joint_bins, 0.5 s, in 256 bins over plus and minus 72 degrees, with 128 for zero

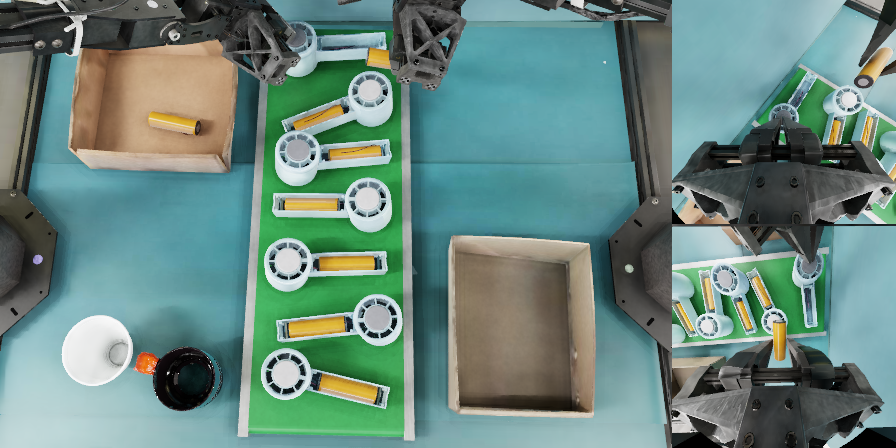R joints -37 12 4 12 62 -36, 238 -83 145, -1 28 -96, 100 -8 -3, 20. L joints 36 11 24 0 13 -1, 300 63 101, 40 -54 -74, -80 -60 1, 0. Camera -156 -17 781, 27 1 -96, 2 -100 -1

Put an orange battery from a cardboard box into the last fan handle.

120 148 107 134 133 105 0 128 130 129 128 125 128 0
